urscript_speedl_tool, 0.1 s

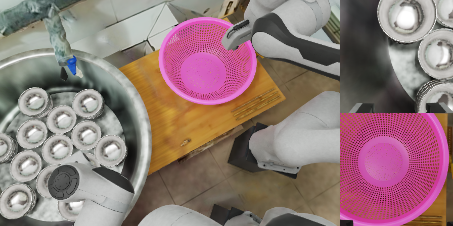R 246 667 445, -1 100 2, 87 0 49, 78. L -220 787 6, -1 100 0, -60 -1 80, 44. Camera 995, 0 96 29, 100 0 0

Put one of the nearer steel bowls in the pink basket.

speedl(in_tool([-0.016, 0.279, -0.013, -0.01, -0.01, 0.85]), a=5) # right
rq_move(0) # right
speedl(in_tool([0.022, 0.077, 0.121, -0.02, -0.01, -0.64]), a=5) # left
rq_move(112) # left
